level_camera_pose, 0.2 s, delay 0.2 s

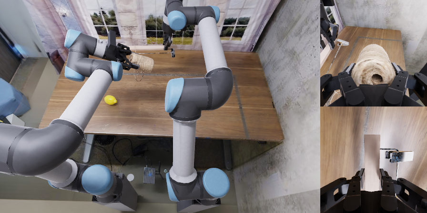R 41 764 868, -12 99 -2, 15 0 -99, 27. L -106 675 658, 84 54 12, 14 0 -99, 64. Camera 1080, 1 86 52, 100 -1 0
R510691467488599498515500401027 L473669415584554512514500401064

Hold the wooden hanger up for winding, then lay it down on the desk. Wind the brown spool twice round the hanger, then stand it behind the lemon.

R510691467488599498515500401000 L462707416584553512514500401024
